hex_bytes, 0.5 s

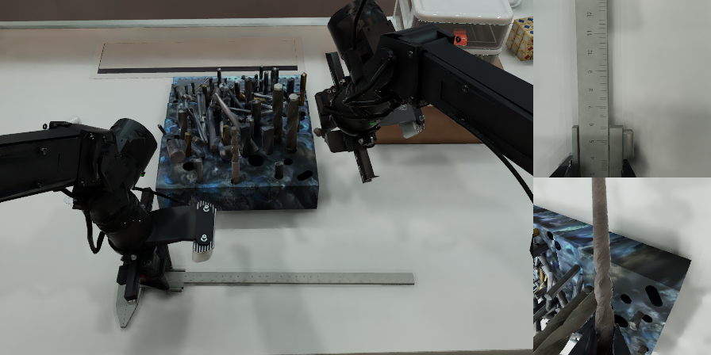R 88 583 593, -25 87 42, 23 48 -85, 11. L -135 704 445, 30 95 -1, 0 -1 -100, 29. Camera 718, 0 75 66, 100 -1 0

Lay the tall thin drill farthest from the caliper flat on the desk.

84FA4E8657A894437DFFF800800800800800800CA4
